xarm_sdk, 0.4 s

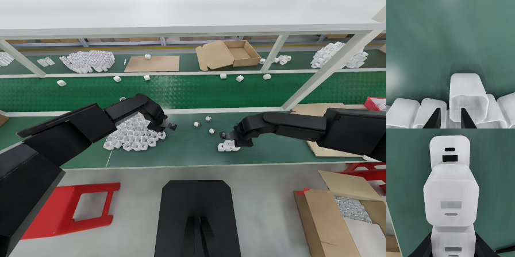R 432 -200 77, 0 0 -100, 100 -1 0, 33. L 523 206 58, 0 1 -100, -93 36 0, 18. Base. Camera 216 24 602, 50 0 -86, 0 -100 -1
right.set_servo_cartesian([431.8, -199.6, 77.0, -179.9, 0.1, 89.7])
right.set_gripper_position(277)
left.set_servo_cartesian([522.9, 205.9, 58.1, 179.9, 0.4, -111.1])
left.set_gripper_position(150)
base.move(0.0, 0.0, 0.0)

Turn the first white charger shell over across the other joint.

right.set_servo_cartesian([431.7, -199.7, 76.8, -179.9, 0.1, 89.7])
right.set_gripper_position(510)
left.set_servo_cartesian([522.5, 205.5, 58.3, 179.9, 0.1, -111.1])
left.set_gripper_position(141)
